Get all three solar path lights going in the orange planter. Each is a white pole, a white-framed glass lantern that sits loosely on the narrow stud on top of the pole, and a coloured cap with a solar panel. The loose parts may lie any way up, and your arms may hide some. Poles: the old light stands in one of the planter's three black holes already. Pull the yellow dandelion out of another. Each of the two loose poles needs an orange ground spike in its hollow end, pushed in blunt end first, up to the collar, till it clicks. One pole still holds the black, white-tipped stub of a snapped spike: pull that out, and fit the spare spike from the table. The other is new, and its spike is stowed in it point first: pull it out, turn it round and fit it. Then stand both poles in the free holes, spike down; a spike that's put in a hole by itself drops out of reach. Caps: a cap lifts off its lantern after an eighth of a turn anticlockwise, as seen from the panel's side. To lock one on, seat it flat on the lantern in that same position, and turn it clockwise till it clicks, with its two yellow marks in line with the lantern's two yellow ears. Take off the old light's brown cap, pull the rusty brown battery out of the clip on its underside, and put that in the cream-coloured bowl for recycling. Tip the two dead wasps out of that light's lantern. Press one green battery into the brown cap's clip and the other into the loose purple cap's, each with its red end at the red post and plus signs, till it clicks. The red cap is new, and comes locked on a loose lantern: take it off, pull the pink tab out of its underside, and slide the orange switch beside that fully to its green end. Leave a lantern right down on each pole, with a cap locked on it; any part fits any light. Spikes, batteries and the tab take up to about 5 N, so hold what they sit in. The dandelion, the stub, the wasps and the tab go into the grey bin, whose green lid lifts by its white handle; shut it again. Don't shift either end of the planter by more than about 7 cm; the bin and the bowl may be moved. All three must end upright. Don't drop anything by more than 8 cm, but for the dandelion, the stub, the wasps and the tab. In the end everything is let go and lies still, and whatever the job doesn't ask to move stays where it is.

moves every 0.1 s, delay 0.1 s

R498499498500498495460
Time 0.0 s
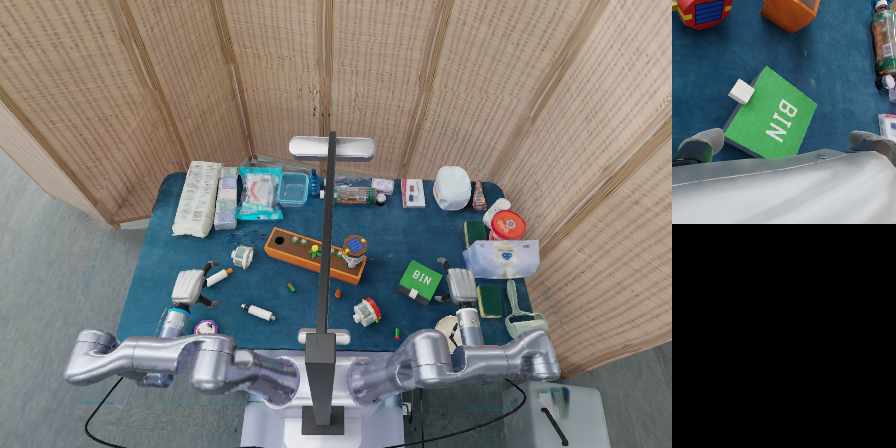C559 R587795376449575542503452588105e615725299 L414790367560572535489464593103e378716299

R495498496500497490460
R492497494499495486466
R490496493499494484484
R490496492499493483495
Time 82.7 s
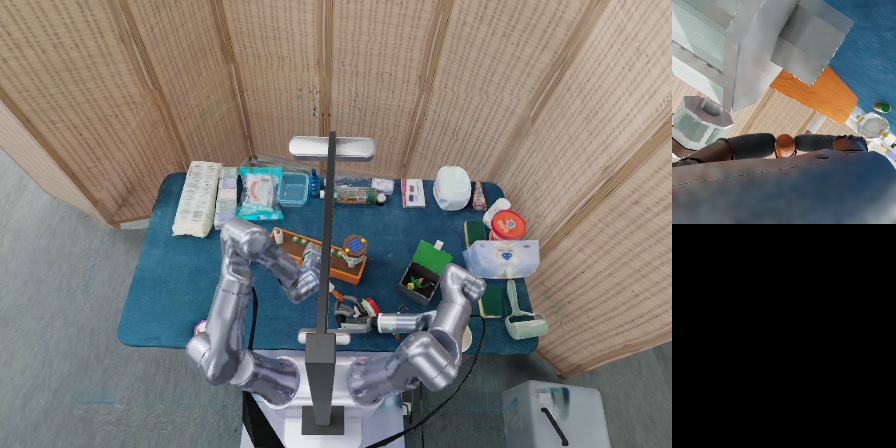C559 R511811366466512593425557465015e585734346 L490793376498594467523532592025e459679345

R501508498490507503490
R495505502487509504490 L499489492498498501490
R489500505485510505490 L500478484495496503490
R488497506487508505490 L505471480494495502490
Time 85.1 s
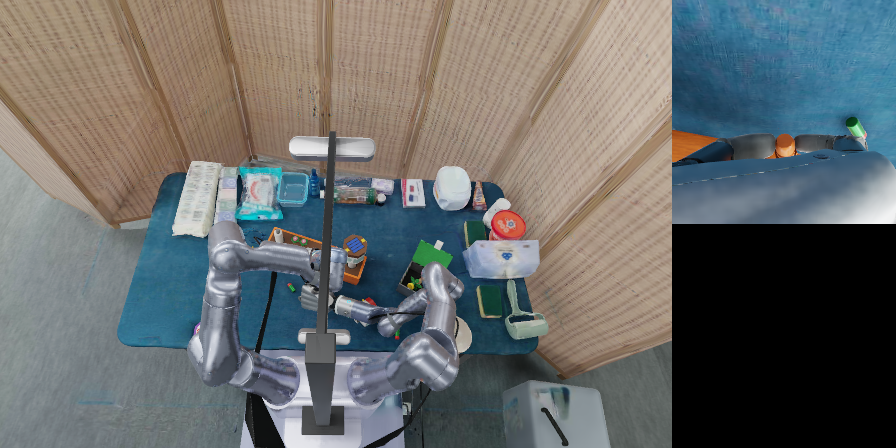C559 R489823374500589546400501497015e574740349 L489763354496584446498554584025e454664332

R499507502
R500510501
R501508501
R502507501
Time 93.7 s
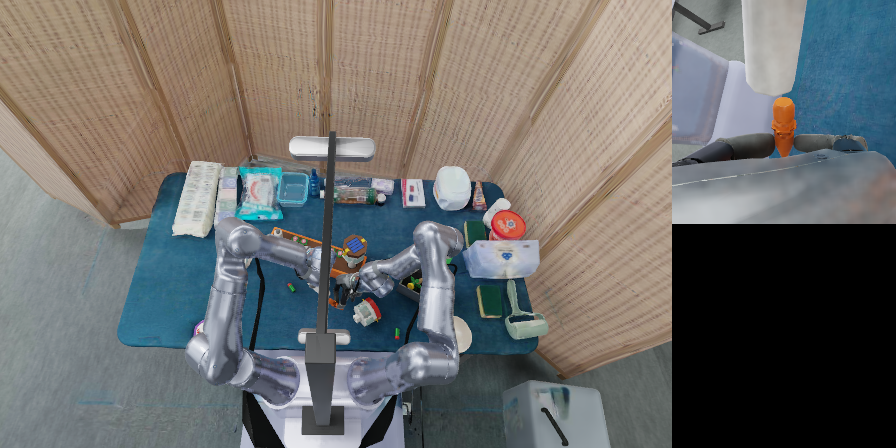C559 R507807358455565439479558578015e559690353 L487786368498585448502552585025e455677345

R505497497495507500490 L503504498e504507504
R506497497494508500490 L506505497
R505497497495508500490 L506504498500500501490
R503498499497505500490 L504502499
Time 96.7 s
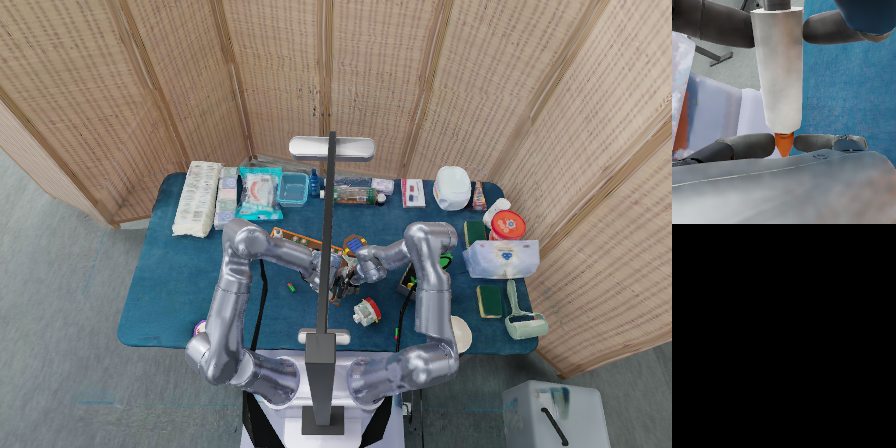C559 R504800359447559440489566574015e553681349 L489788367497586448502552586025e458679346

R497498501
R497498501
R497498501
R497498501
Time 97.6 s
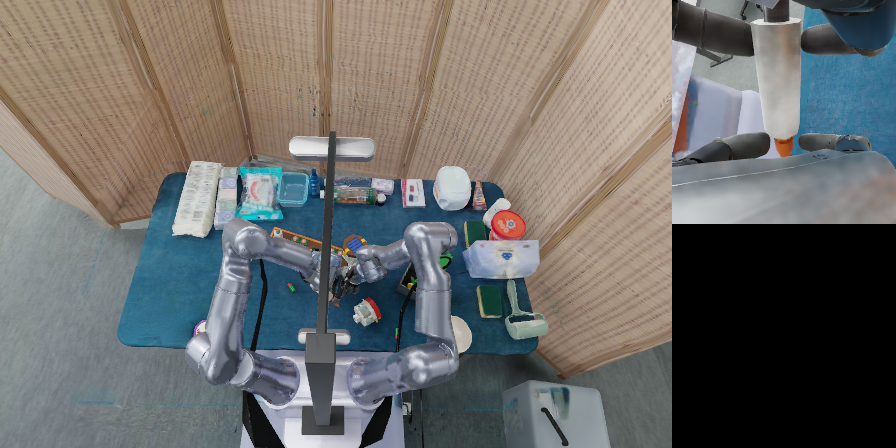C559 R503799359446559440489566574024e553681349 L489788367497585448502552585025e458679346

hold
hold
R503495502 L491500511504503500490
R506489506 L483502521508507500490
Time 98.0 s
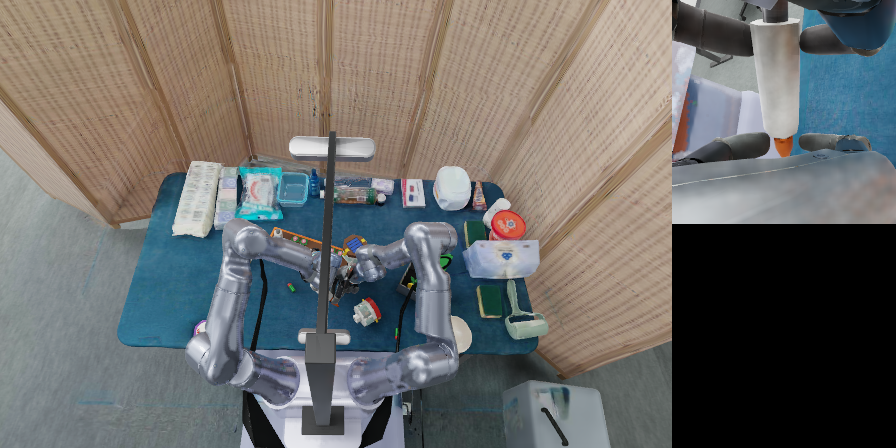C559 R503799360447559439488566574024e553680349 L488788367497586449503551586025e457679346

R506489508 L475503526510509502490
R503492504 L468503528511510503490
R503494504 L476502521508509501490
R503495504 L476503520508509501490
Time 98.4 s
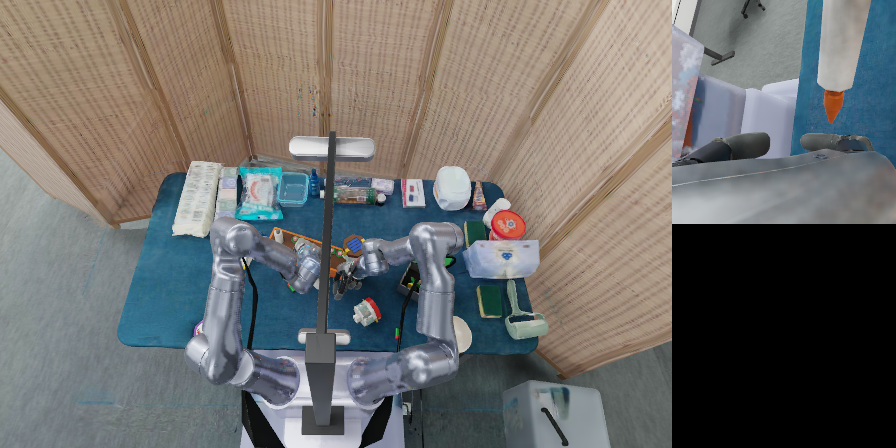C559 R505795362447559439488566574026e555678347 L480789378490592462514539591026e452678347

R503496503 L475503525510510501490
R503497503 L475503521508508502490
R502496504 L475503521508508502490
R502496504 L475502525510510501490
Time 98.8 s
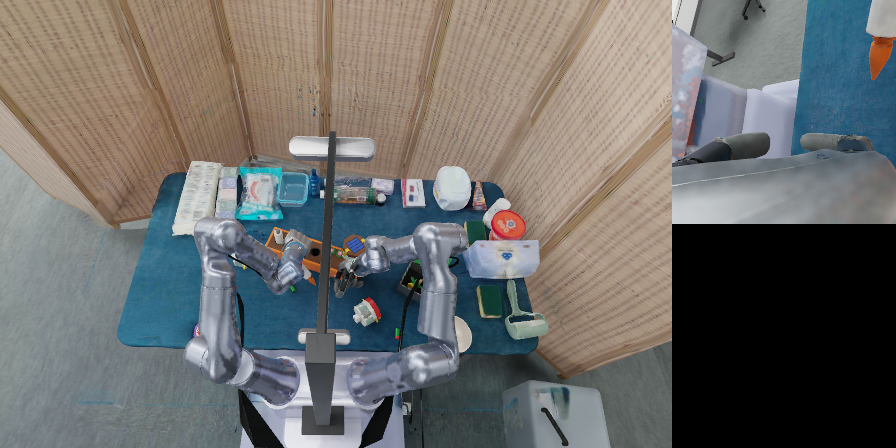C559 R506794363447559439488566574026e557677346 L472790387485596476526527593026e444680349

R503497503 L475502521508508501490
R502497503503499500500 L475503521509509502490
R501497503505497501500 L476503526511512501490
R501498500504496500500 L481503516507507501490
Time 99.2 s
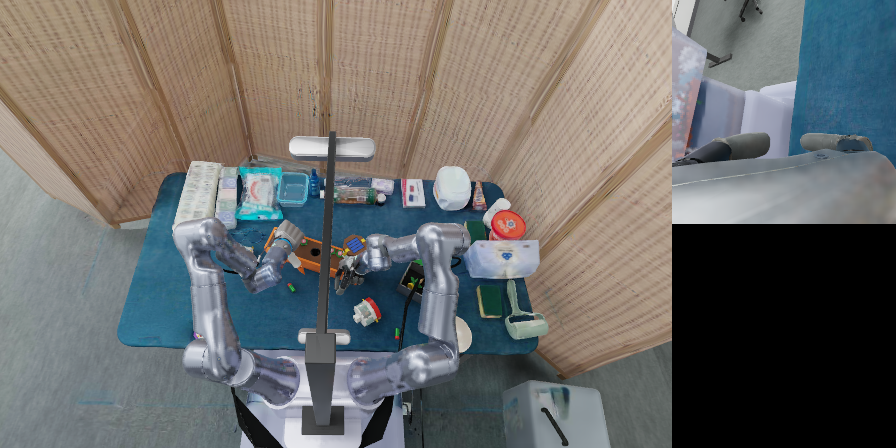C559 R506792364446560441488564576026e557676346 L464790397482598493541514590026e433685351

R502500499 L485502513507507502490
L490499519510513501490
R502501499 L490500516510515502490
R502501499 L494500513510515503490
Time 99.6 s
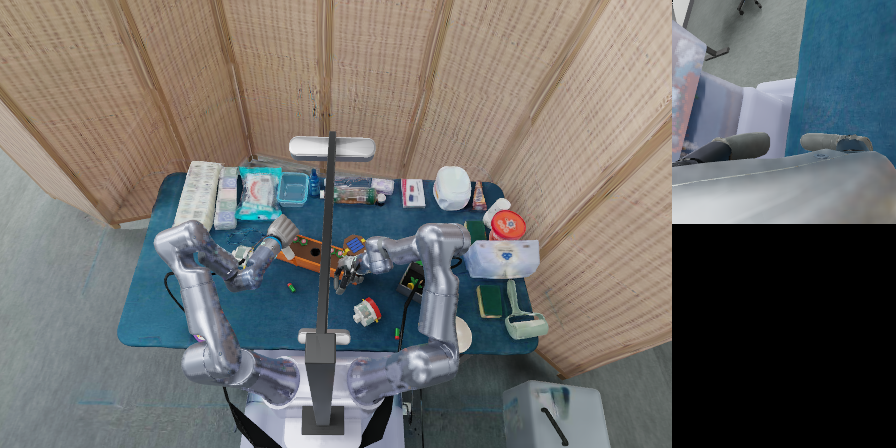C559 R506792365448561441485562577026e557675345 L459790404481598509555503583026e423691351

R502501499 L503498508509516502490
R502501499 L508498504508517502490
R502501499 L511497502507517503490
R502501499 L511496503508517503490
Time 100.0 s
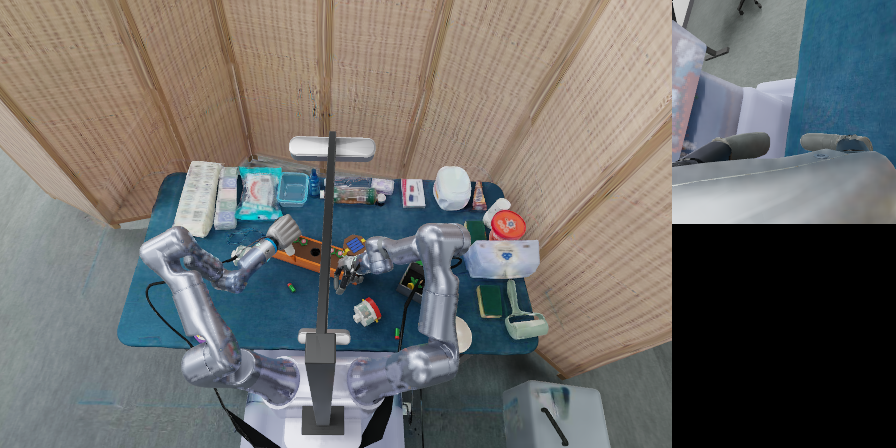C559 R506792365448561441485562577026e557675345 L462789407483595526574495567026e415695350

R502501499 L512496503508517503490
R502501499 L511497503508517503490
L513497503508517503490
L512497503508517503490
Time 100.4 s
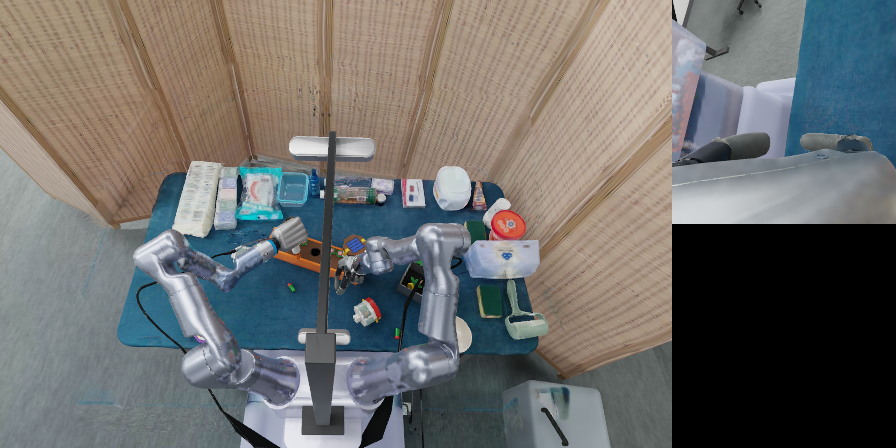C559 R507792364448562441486562577026e557675345 L468787408489591541589491545026e411698349

L512497503508517503490
L512497503508517504490
L513496504508517503490
L514495504509517503490
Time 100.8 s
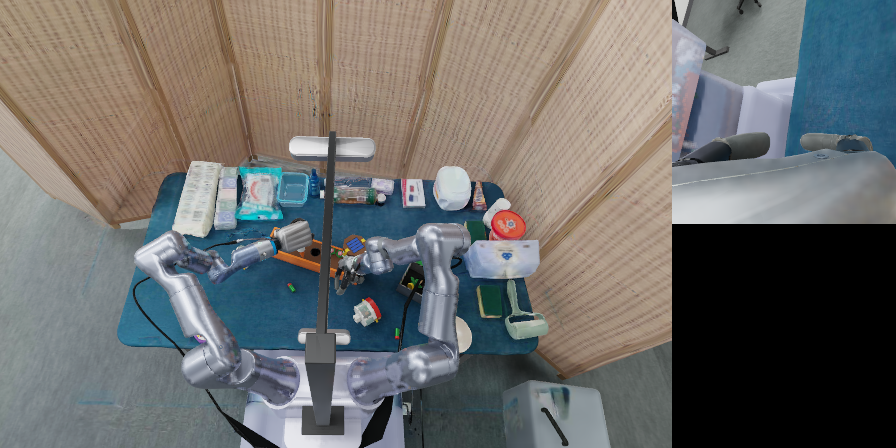C559 R507792364448562441486562577026e557675345 L474785409497585552597491521025e412700349

L514496504509518503490
L515496503508518503490
L515495504509518503490
L516495503509518503490
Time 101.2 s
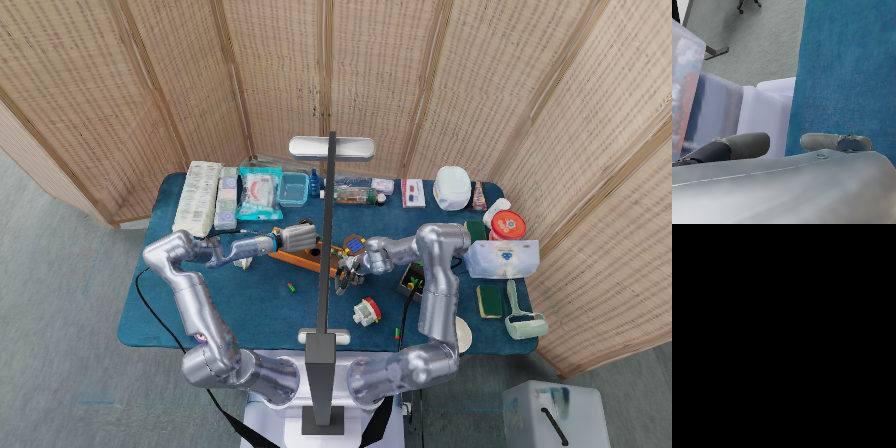C559 R507792364448562441486562577026e557675345 L480784410509579561600494494025e415703352

L516495503509518503490e509513507
L516495503509518502490e510515507
L511504504506512501490
L506515502503506501490
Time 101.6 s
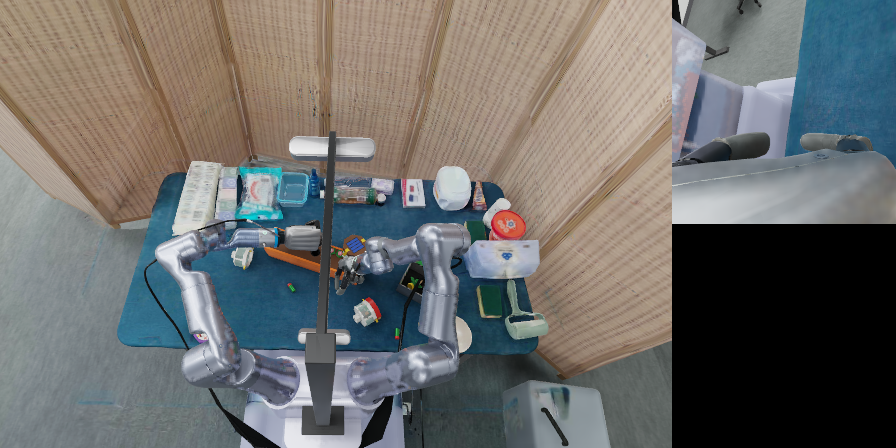C559 R507792364448562441486562577026e557675345 L486782411522572566595499470025e419708355

L502520499
L500518499
L500511499
L500509499
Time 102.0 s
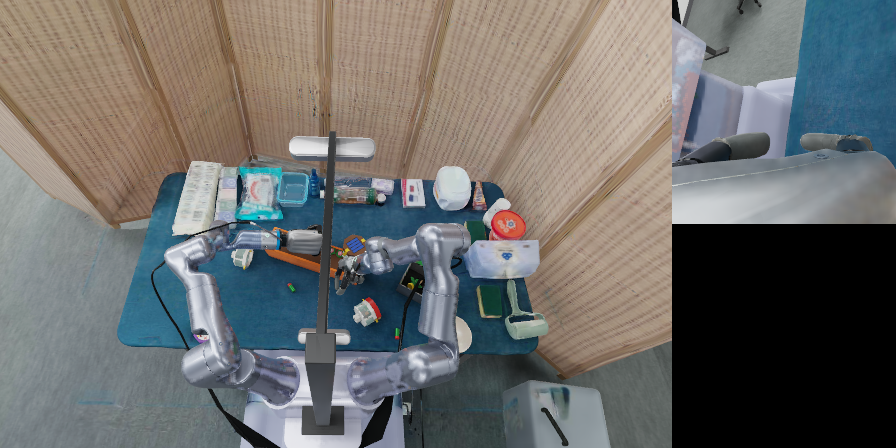C559 R507792364448562441486562577026e557675345 L487789411523571566594500467025e421715356

L500510500
L500508500
L500506499
L500506499
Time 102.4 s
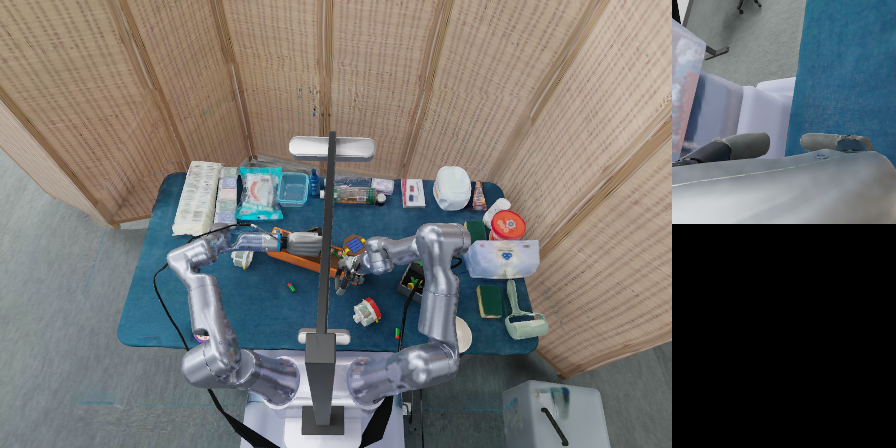C559 R507792364448562441486562577026e557675345 L487792411523571566594500467025e421718356

L500505499
L499505499
L499506500
L500508499
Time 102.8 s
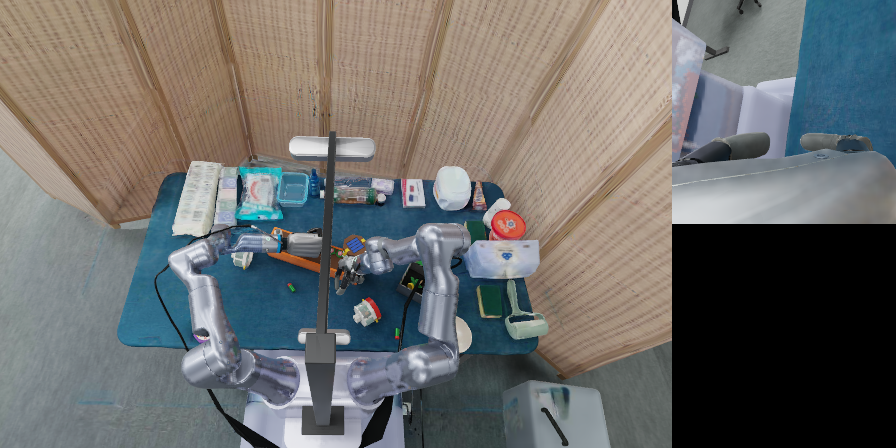C559 R507792364448562441486562577026e557675345 L487794411523571566594500467025e422720356

L500508499
L500505499
hold
hold
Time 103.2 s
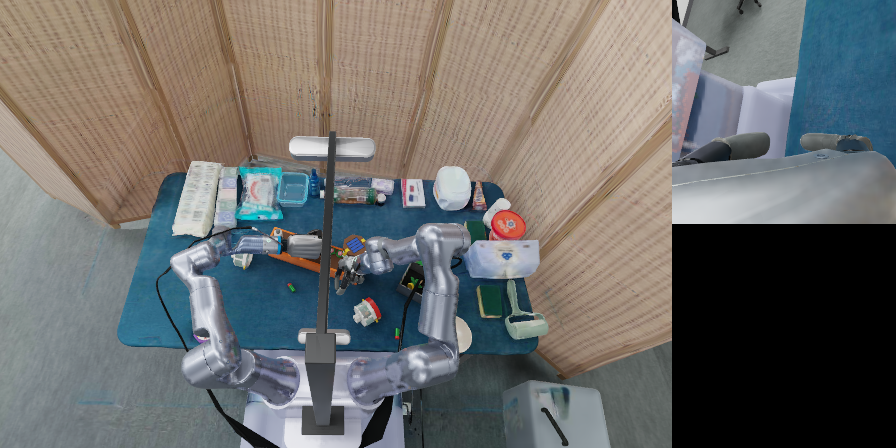C559 R507792364448562441486562577026e557675345 L487796411523571566594500467025e422723356

hold
L500506498500500499490
L500512497500500498490
L500510498
L500507500
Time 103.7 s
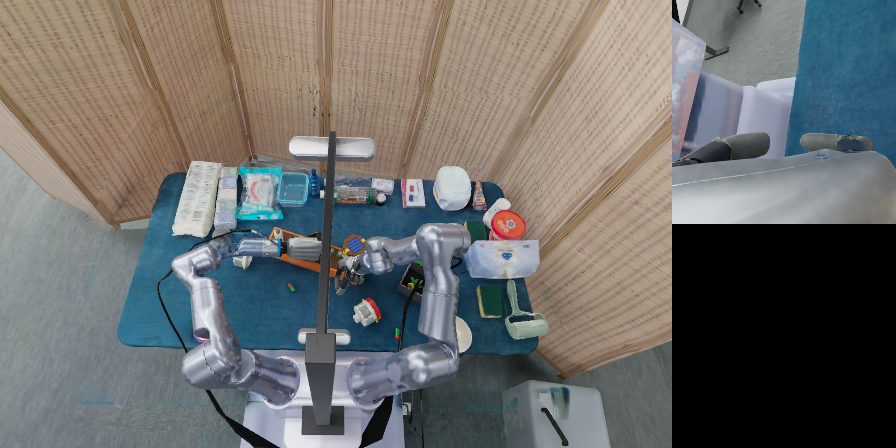C559 R507792364448562441486562577026e557675345 L487798410524571566594499467025e422725355

L500507501
L500506500
L500505499
L500505500
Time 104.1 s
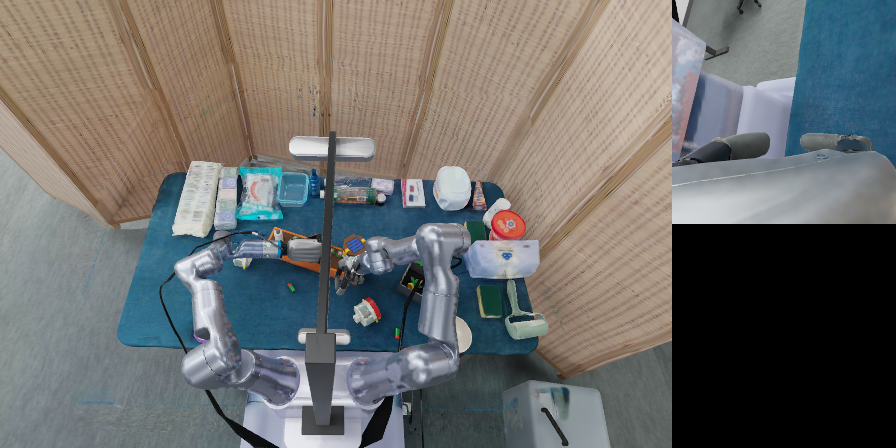C559 R507792364448562441486562577026e557675345 L487801410525571567594498467025e423729355

L500507500
L500507500
L500507499
L500507499
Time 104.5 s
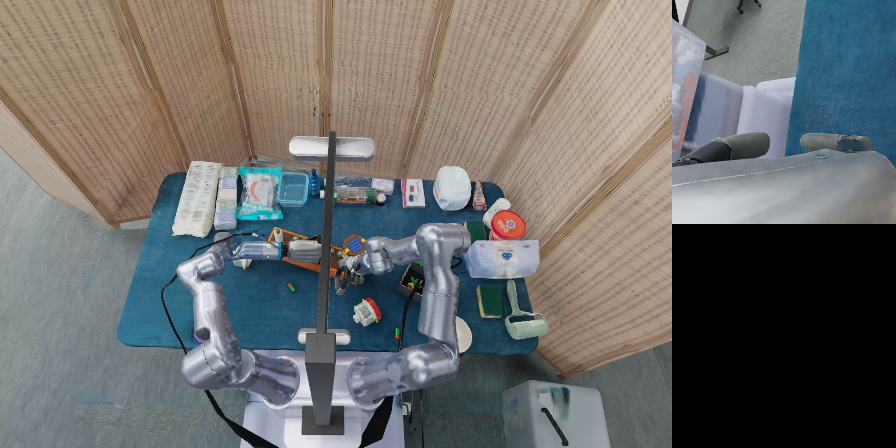C559 R507792364448562441486562577026e557675345 L487804410525570567594498467025e423732354

L500504499
hold
hold
hold
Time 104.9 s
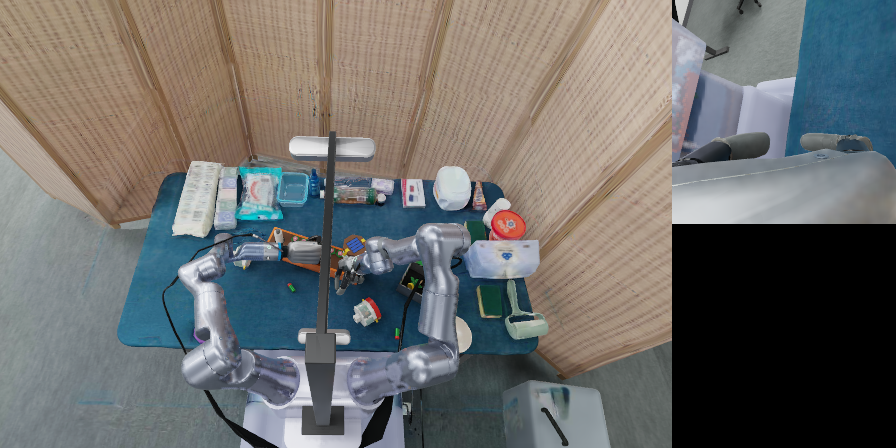C559 R507792364448562441486562577026e557675345 L487805410525570567594498467025e424733354

R500500500500500500540 L500501500500500500540
R500500500500500500540 L500501500500500500540
R500500500500500500540 L500501499500500500540
R500500500500500500531 L499501500500500500540
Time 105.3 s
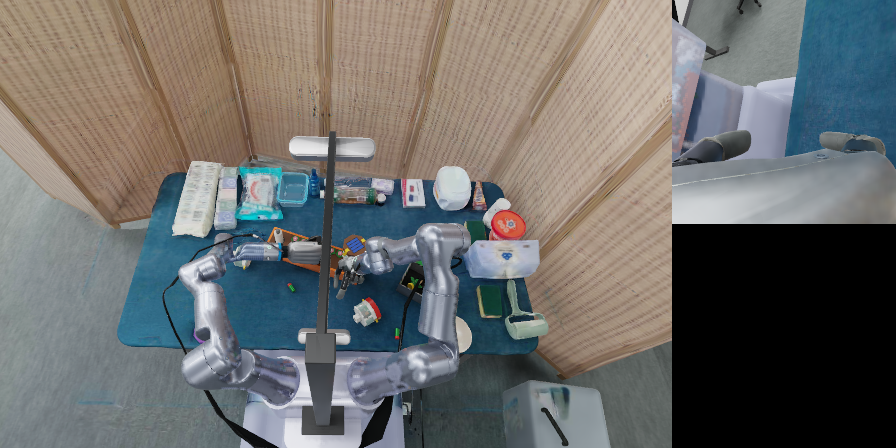C559 R507792364448562441486562577066e557675345 L487805410525570567594498467055e424734354

R500500500500500500519 L499500500500500500534
R500500500500500500507 L500500500500500500517
L500500500500500500506
hold
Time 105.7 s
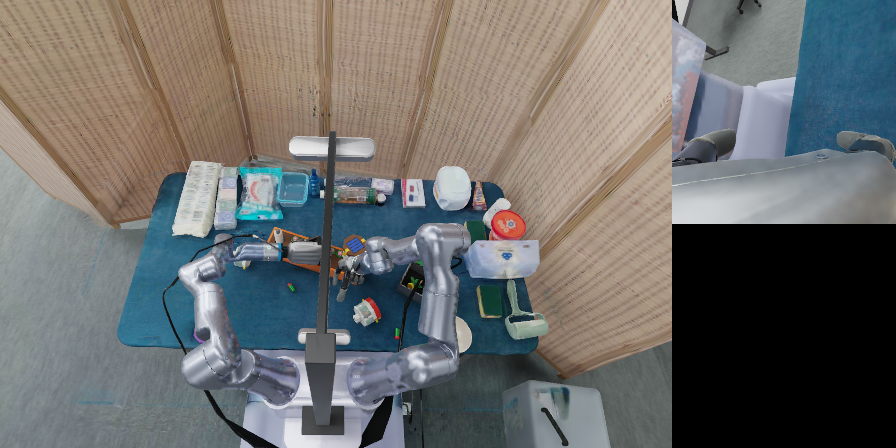C559 R507792364448562441486562577087e557675345 L487805410525570567594498467090e423733354

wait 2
R506500501499506500500 L497490494
R511501502499511499500 L495480488
R518502503499515498500 L490470490497494497500
R521501503498517498500 L487467495494489495500
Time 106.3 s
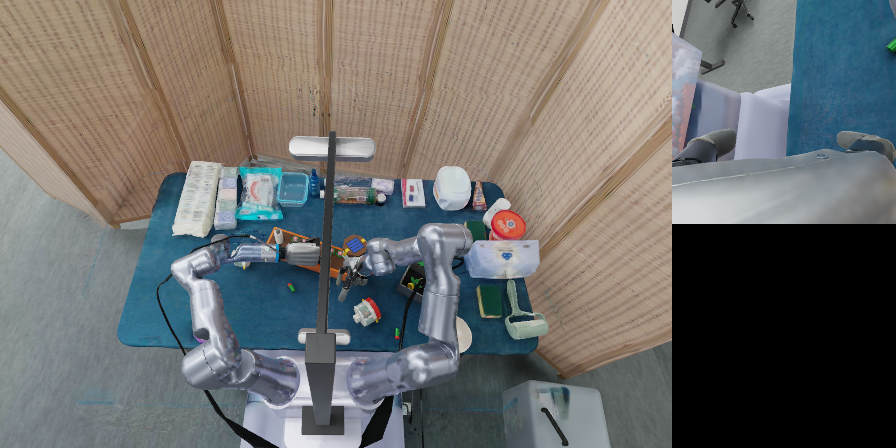C559 R509792365442561446495563577087e558675345 L486800407524570567595498468091e420726354

R523502503498518498500 L485471501492485493500
R522502503498519498500 L485475505491484493500
R522502502498518498500 L485477506491484493500
R521501503498519498500 L485476507492483493500
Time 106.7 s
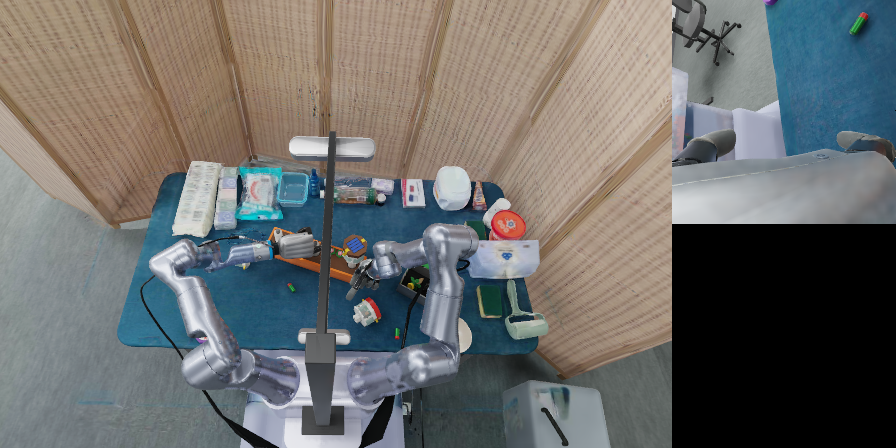C559 R518793366431561462517565574087e561674344 L480789408517576563598487489091e412714352

R521501503497519498500 L485476506491483493500
R521501503497519498500 L486476506491484492500
R522501504498520498500 L486477506492484492500
R521501505498520498500 L485478506492484493500
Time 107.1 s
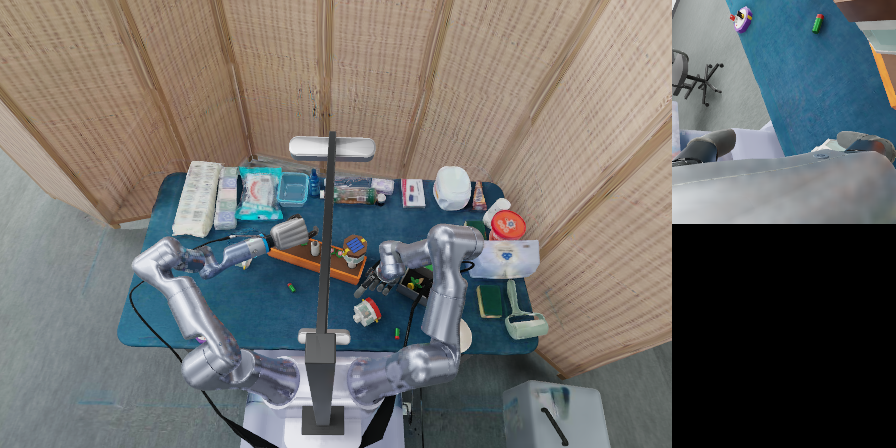C559 R526794367424562480538567564087e563674343 L473780411511582556596476515091e407705348

R521502503498519498500 L487478505491484493500
R521502504498519498500 L488478505491484493500
R522501504498519498500 L490480504492484493500
R521501505498520498500 L492481504492484493500
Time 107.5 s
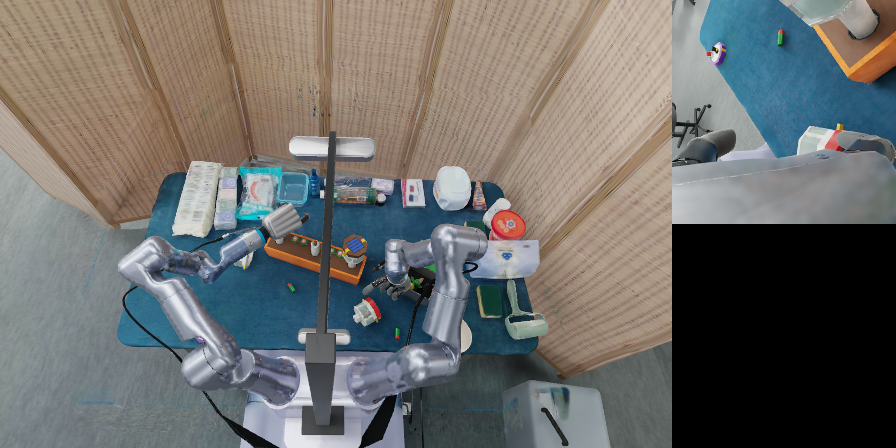C559 R535795368423564499555568548087e565674343 L467772413507587548586471541091e405696343

R520502504498520498500 L493483503491484492500
R519502503497520499500 L494483503492485493500
R515504500496519500500 L494484502492485493500
R511506500496519500500 L495485502492485493500
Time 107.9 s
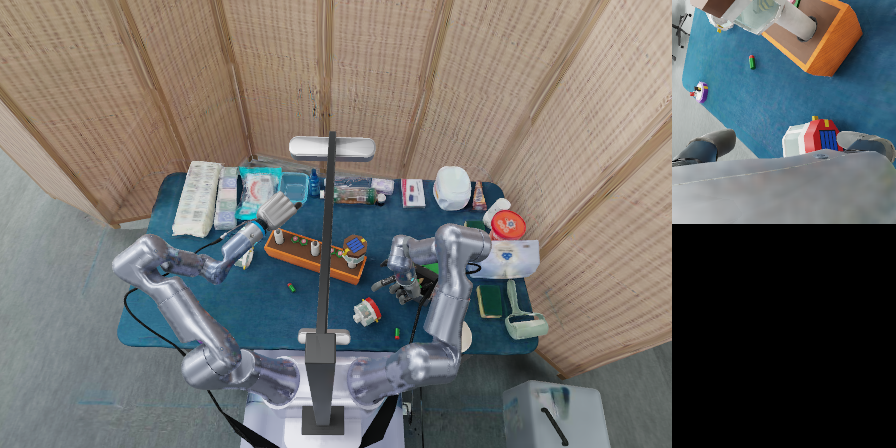C559 R543796369427566518568568528087e567675343 L463765415506592538571469564091e406689341

R505508497494518501500 L495485503492485493500
R503510495493518502500 L496485503492485492500
R498512492492518503500 L496484503492485493500
R494514490491517504500 L496485502492485493500
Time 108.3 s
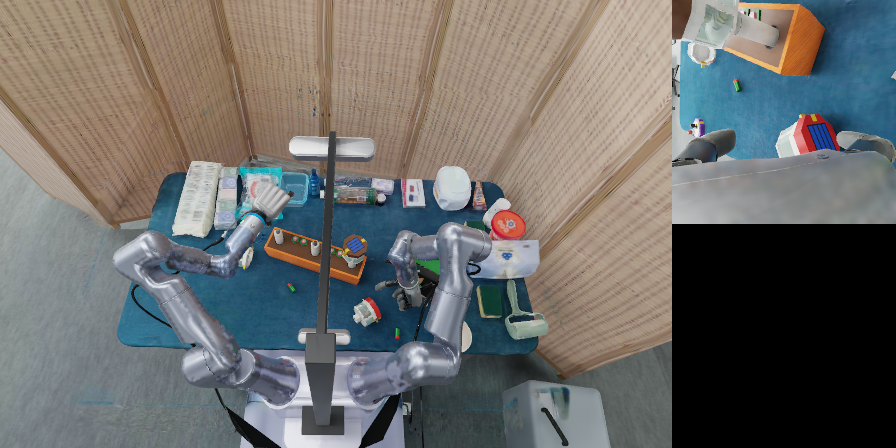C559 R545799367432567529571570506087e569678345 L459761417507595529553471580091e409682339

R491515490491517505500 L497486502493485493500
R490515489491517505500 L497488502492485493500
R490515489491517505500 L498489502492485493500
R490515489491516505500 L496488504493484493500
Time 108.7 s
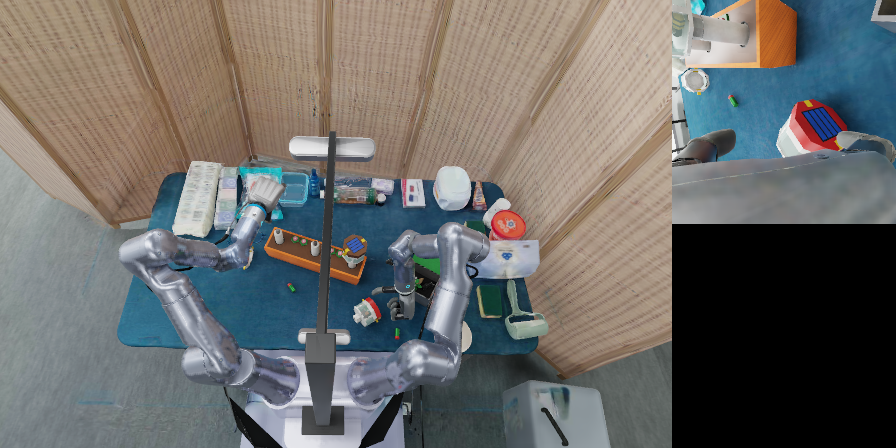C559 R542805362436567538564573477087e571686349 L457756418512598518527479594091e417673336

R491514490492515505500 L497490503493484493500
R491513491492513504500 L498491503493485493500
R495507496496508502500 L500494502496492496500
R495505497497506502500 L500493503496491495500
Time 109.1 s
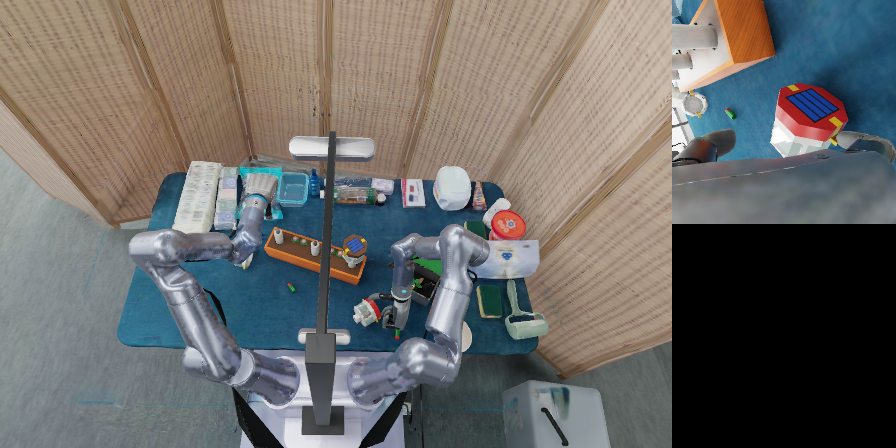C559 R539811358440569542554573457087e574694351 L455753418518598511504488599091e423668334

R495506496496507503500 L498494502493487494500
R496505498497505502500 L500493503496491496500
R497504499498504501500 L501495503496492496500
R496504498498505502500 L499497501494489495500
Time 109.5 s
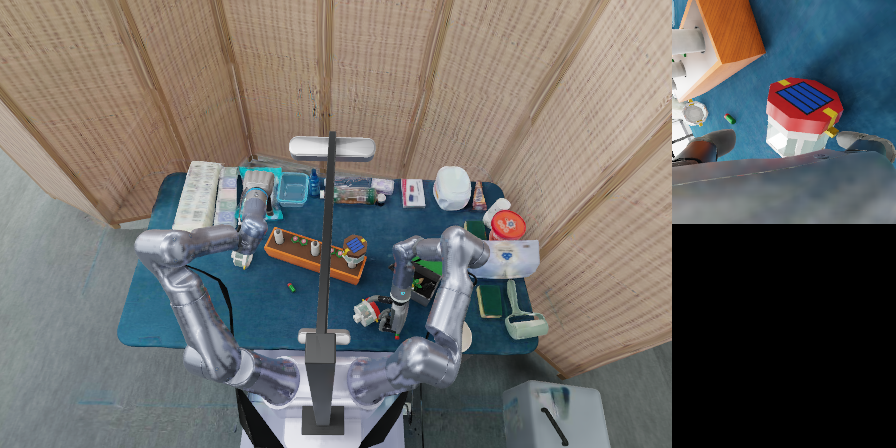C559 R538813356442569543549572450087e576697352 L454751419522597506490496599091e427666333

R496504497497506502500 L500496502497493496500
R496504498498506502500 L501497502
R496504498498505502500
R496505498497505502500
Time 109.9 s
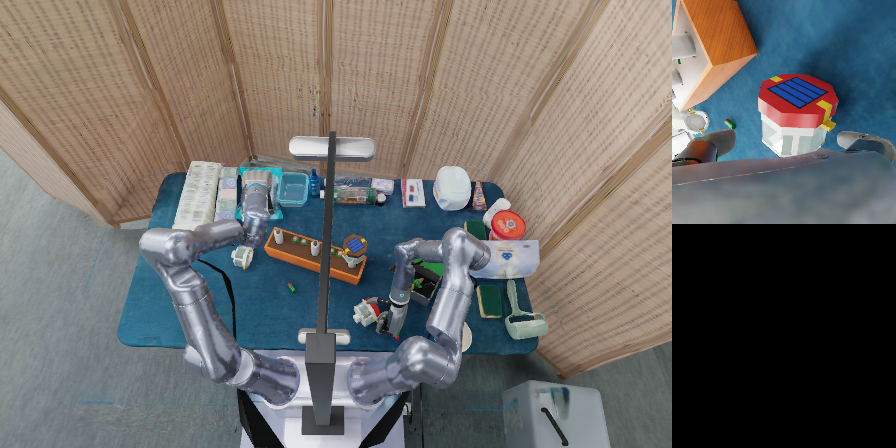C559 R537815355444569545543571444087e577700352 L454750419525597504482500598091e429665333

R497503500498503501500
hold
hold
R499499502
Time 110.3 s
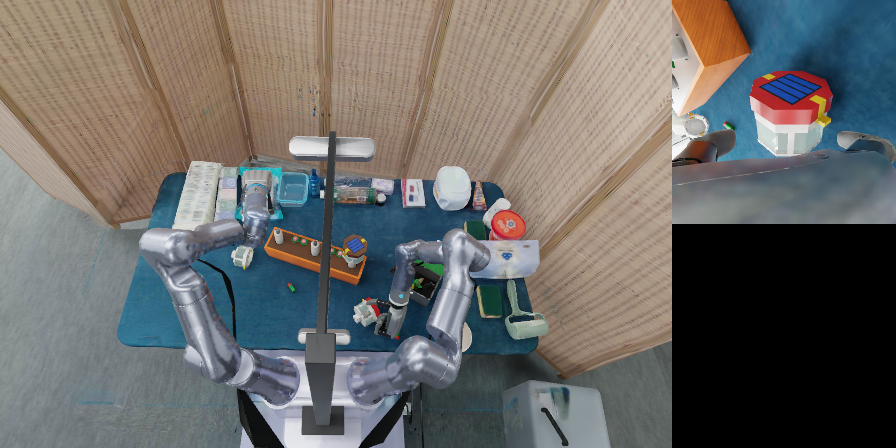C559 R536816354444570545541570441087e577702352 L454750419525597504482500598091e429665333

R499499502
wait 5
R497504503
R493508505
R494506503
R496505501
R497506502
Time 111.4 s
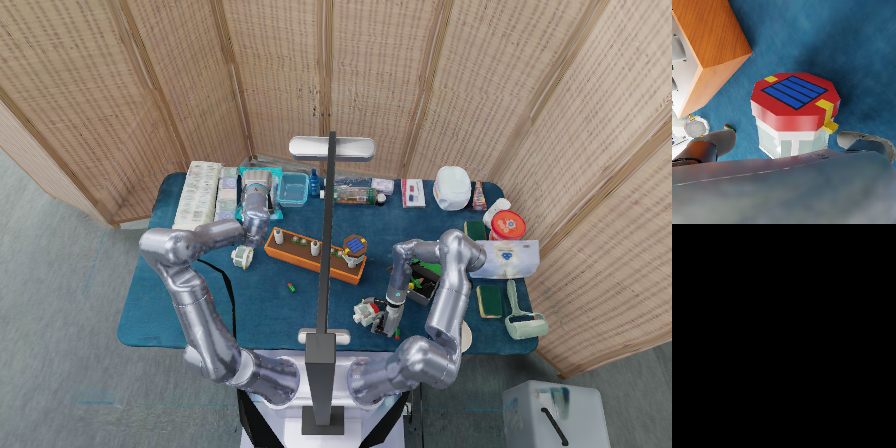C559 R534818356444570545540570441087e576704353 L454750419526597504482500598091e429665333

R497506502
R497505502
R497505502
R497506502
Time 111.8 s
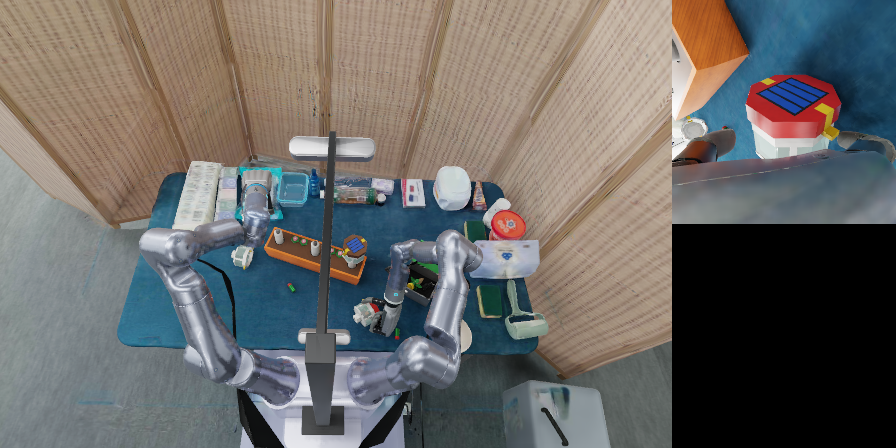C559 R533820357444570545540570441087e575706354 L454750419526597504482500598091e429665333

R497506501
R497505501
R499503501
hold
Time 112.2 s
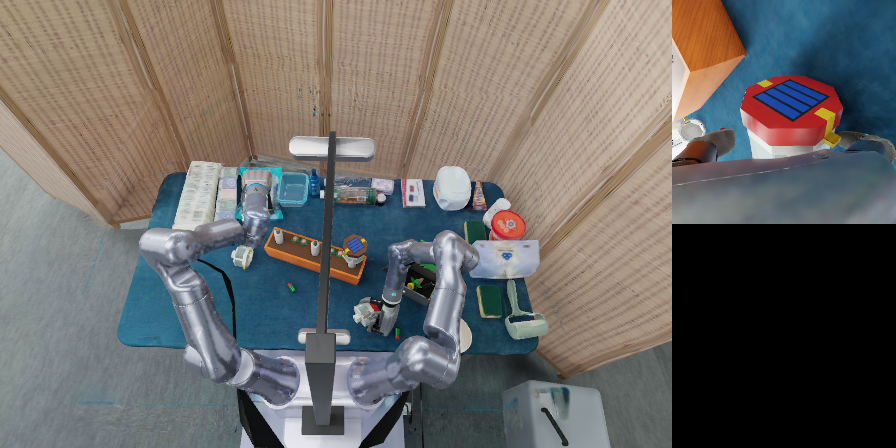C559 R532822358444570545540570441087e574708354 L454750419526597504482500598091e429665333

hold
hold
R500501500500500500460
R500501500500500500460
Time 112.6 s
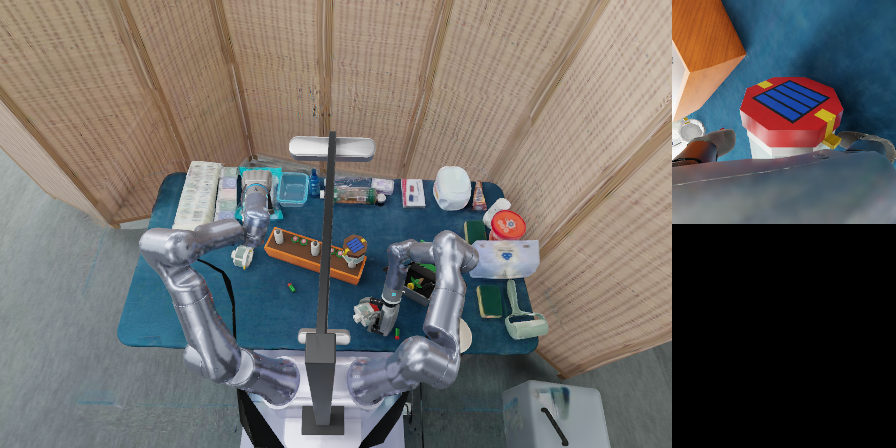C559 R532822358444570545540570441080e574708354 L454750419526597504482500598091e429665333

R500500500500500500460
R500500500500500500460
R500500500500500500460
R500500500500500500460
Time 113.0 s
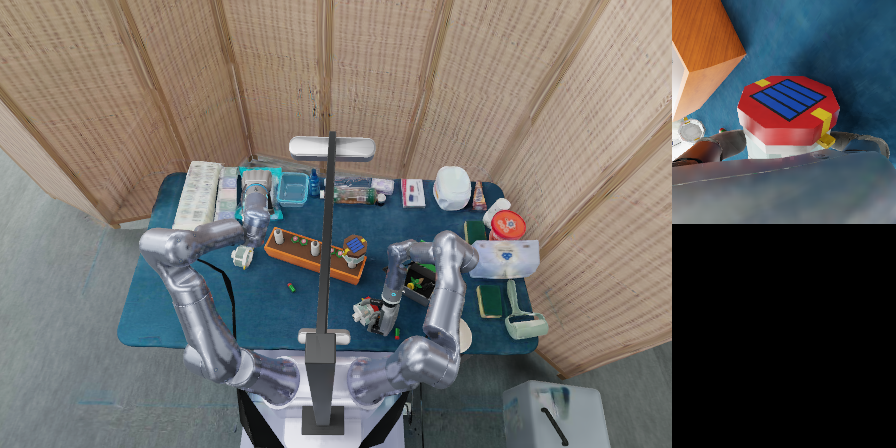C559 R532822358444570545540570441069e574708354 L454750419526597504482500598091e429665333

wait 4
R500488500
R500475500
R507462511505497497490
R513455522509494493490
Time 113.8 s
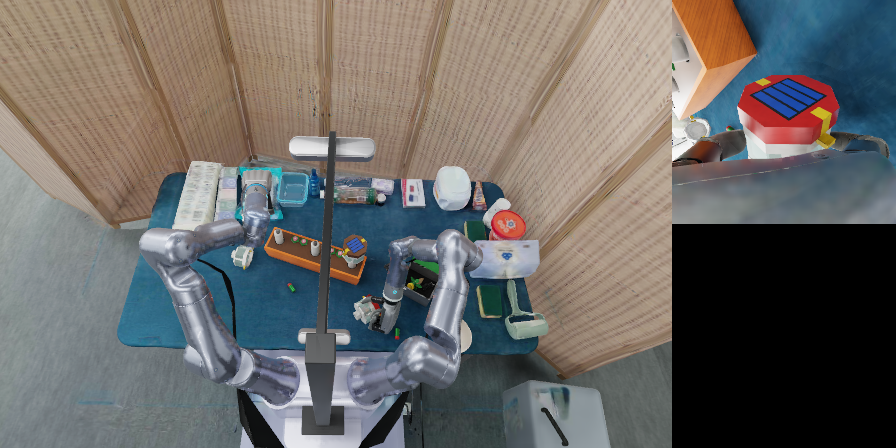C559 R533815358445570546541570442069e575703353 L454750419526597504482500598091e429665333

R518454531512492491490
R519454532512491491490
R519457534513491490490
R518459536514490490490
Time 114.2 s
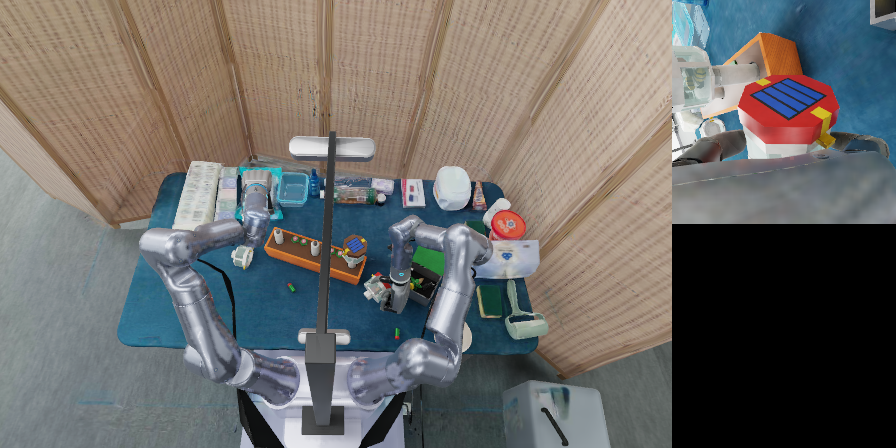C559 R540797371448569551556572459069e574688349 L454750419526597504482500598091e429665333

R513470535514490492490
R509479533513491493490
R504486526510493495490
R502491529511493495490
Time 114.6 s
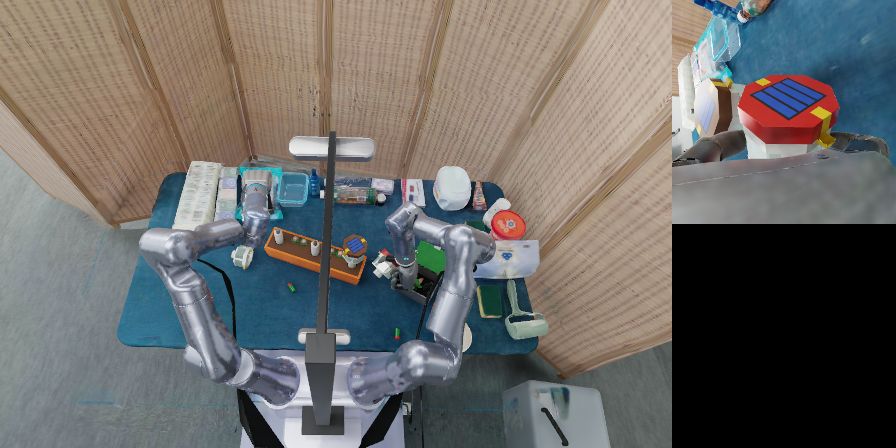C559 R545786384449565557568571480069e572680345 L454750419526597504482500598091e429665333

R501495535512492495490
R500497529510493496490
R499499529510493496490
R498500533512491496490
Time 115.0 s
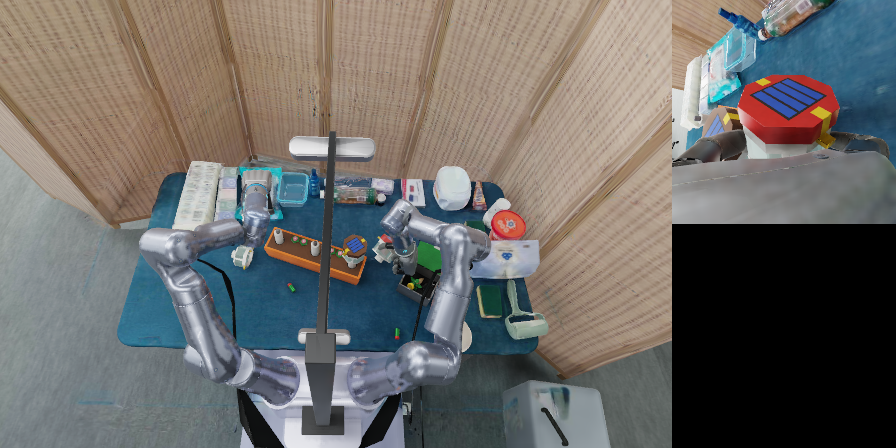C559 R546784396447560561574568497069e569680346 L454750419526597504482500598091e429665333

R497499529511492497490
R495500528511492496490
R492501531512490496490
R491500524509491497490
